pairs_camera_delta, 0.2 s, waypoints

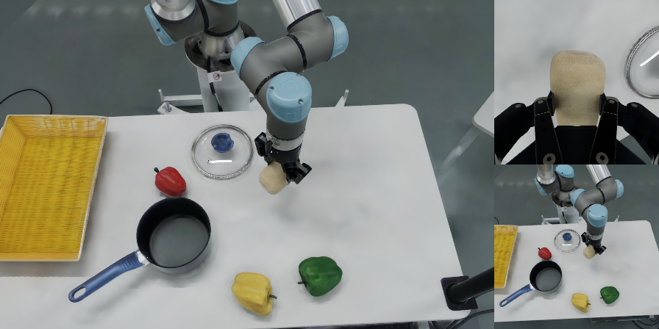R 77 19 958, 2 47 88, -74 -59 33, 54. Camera 978, -2 -47 -88

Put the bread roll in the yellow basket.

position x=+1 y=+0 z=-2 rotation rx=-0.2 ry=+0.1 rz=-0.1 grip=-41
